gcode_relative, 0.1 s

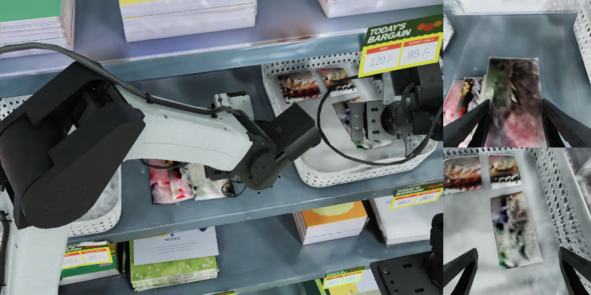R 285 -306 67, 64 -10 -76, -12 -99 2, 93. L 273 -12 73, 76 10 -65, 8 -100 -5, 60. Camera -205 86 695, 60 -12 -79, -19 -98 0

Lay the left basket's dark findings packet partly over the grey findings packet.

T1 G91 G1 X-0.2 Y-0.3 Z-0.3 A0.0 B0.1 C0.0 S94.5
T2 G91 G1 X-0.1 Y-2.4 Z-3.0 A0.0 B0.2 C0.0 S55.2
